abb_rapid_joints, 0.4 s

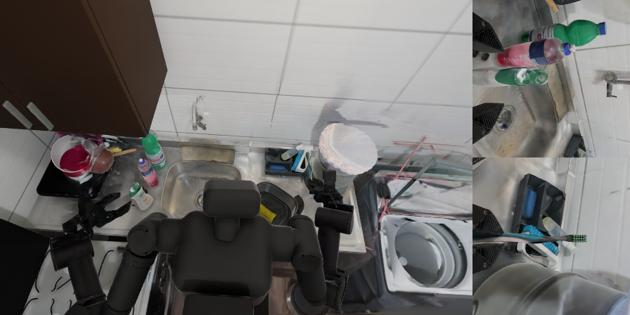R joints 21 -18 -31 -147 -4 73 39, 384 -374 339, 74 13 -66, 20 -98 2, 12. L joints 50 19 58 -112 28 7 -68, 227 481 344, 76 -44 -47, -50 -86 0, 66. Camera -188 -29 1452, 52 2 -85, 7 -100 2
T_ROB_R: MoveAbsJ [20.9,-17.8,-30.7,-146.9,-3.8,72.8,39.1], vmax, fine, tool0;
T_ROB_R: g_MoveTo 11.6;
T_ROB_L: MoveAbsJ [49.9,19.4,57.8,-112.4,27.7,7.0,-68.5], vmax, fine, tool0;
T_ROB_L: g_MoveTo 65.7;

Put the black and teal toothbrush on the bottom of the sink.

T_ROB_R: MoveAbsJ [12.8,-17.1,-26.4,-147.0,-4.7,73.2,35.0], vmax, fine, tool0;
T_ROB_R: g_MoveTo 0.0;
T_ROB_L: g_MoveTo 65.8;
